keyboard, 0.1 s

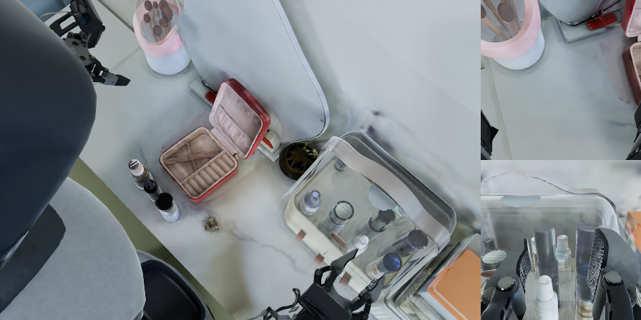R 204 722 101, 68 -24 70, 72 0 -70, 49. L -261 796 541, 71 58 40, 50 -1 -87, 121. Camera 1021, 0 93 36, 100 0 0

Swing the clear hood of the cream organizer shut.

R> f18 k1 j1
